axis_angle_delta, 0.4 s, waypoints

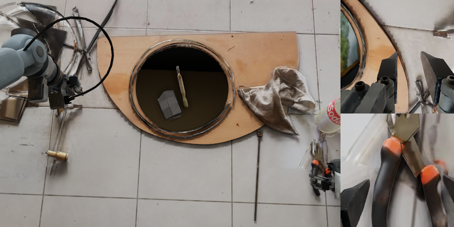R 346 -482 13, 39 8 -92, 20 -98 0, 78. L 500 305 186, 3 -22 -98, -13 97 -22, 24. Camera 135 -1 1331, 27 2 -96, 8 -100 0

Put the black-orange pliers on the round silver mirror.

right position: 0.1 -0.2 0.1; rotation: -0.95 0.02 0.31 0.6; gripper: 1.9
left position: 0.0 0.0 0.0; gripper: 2.5
